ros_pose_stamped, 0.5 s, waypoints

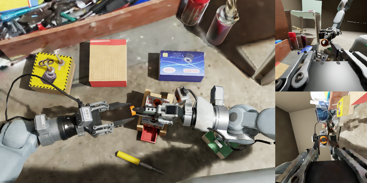R 299 46 253, 21 98 3, -10 5 -99, 25. L 300 67 252, 13 -99 -6, -99 -13 9, 41. Camera 110 67 1177, 26 -3 -97, -13 -99 0
right_pose: {position: {x: 0.2992, y: 0.0459, z: 0.2535}, orientation: {x: -0.688, y: 0.111, z: -0.040, w: 0.716}}
right_gripper: {position: 0.0253}
left_pose: {position: {x: 0.3005, y: 0.0672, z: 0.2517}, orientation: {x: 0.568, y: -0.455, z: 0.492, w: 0.477}}
left_gripper: {position: 0.0409}

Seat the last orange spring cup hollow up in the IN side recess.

right_pose: {position: {x: 0.2992, y: 0.0459, z: 0.2534}, orientation: {x: -0.689, y: 0.111, z: -0.040, w: 0.715}}
right_gripper: {position: 0.0400}
left_pose: {position: {x: 0.3009, y: 0.0664, z: 0.2530}, orientation: {x: 0.565, y: -0.456, z: 0.496, w: 0.477}}
left_gripper: {position: 0.0000}
